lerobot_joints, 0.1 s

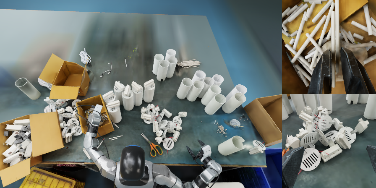R joints 29 -53 -76 -2 43 40 84, 167 -357 181, 84 46 -29, 46 -88 -6, 82. L joints -76 60 -41 30 -32 81 -29, 384 301 55, 45 10 -89, -18 -96 -20, 10. Camera -82 -12 1123, 54 -1 -84, 2 -100 3
{"right_j1.pos": 28.6, "right_j2.pos": -53.3, "right_j3.pos": -76.1, "right_j4.pos": -2.0, "right_j5.pos": 42.6, "right_j6.pos": 40.2, "right_j7.pos": 84.3, "right_grip.pos": 100, "left_j1.pos": -76.2, "left_j2.pos": 60.3, "left_j3.pos": -40.9, "left_j4.pos": 29.6, "left_j5.pos": -32.4, "left_j6.pos": 80.6, "left_j7.pos": -29.4, "left_grip.pos": 13}

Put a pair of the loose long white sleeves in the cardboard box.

{"right_j1.pos": 28.6, "right_j2.pos": -53.3, "right_j3.pos": -76.1, "right_j4.pos": -2.0, "right_j5.pos": 42.6, "right_j6.pos": 40.2, "right_j7.pos": 84.3, "right_grip.pos": 100, "left_j1.pos": -76.2, "left_j2.pos": 60.3, "left_j3.pos": -40.9, "left_j4.pos": 29.6, "left_j5.pos": -32.4, "left_j6.pos": 80.6, "left_j7.pos": -29.4, "left_grip.pos": 0}
